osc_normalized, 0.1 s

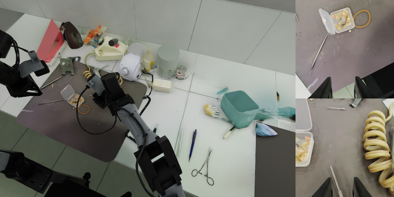R 388 249 39, 18 83 -54, 98 -19 3, 24. L 254 368 193, 21 -13 -97, -47 -88 1, 27. Camera 101 -119 720, 45 18 -88, 38 -93 0

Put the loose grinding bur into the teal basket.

[-0.001, 0.000, -0.019, -0.006, 0.000, 0.000, 0.49, 0.000, 0.000, 0.000, 0.000, 0.000, 0.000, 0.46]
